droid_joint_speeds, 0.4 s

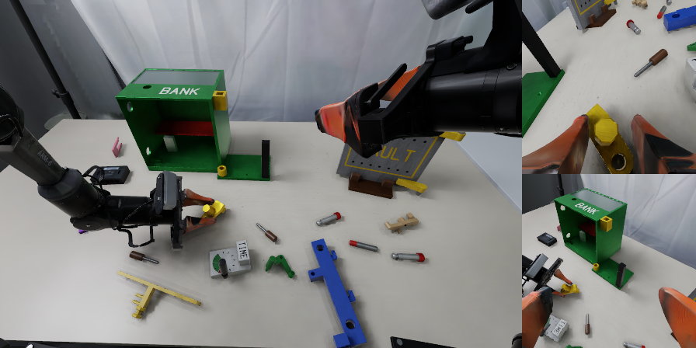R joints 37 51 -53 -3 36 3, 228 -122 356, 73 51 -45, 59 -81 3, 99. L joints 7 127 -39 78 -67 7, 315 107 40, 27 -88 -39, -94 -16 -29, 36. Camera -14 -12 481, 72 0 -70, 0 -100 0

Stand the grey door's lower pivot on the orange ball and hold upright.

[0.00, 0.01, 0.01, 0.01, 0.00, -0.01, 0.00, 0.00, 0.00, -0.01, 0.00, 0.00, 0.00, 0.65]
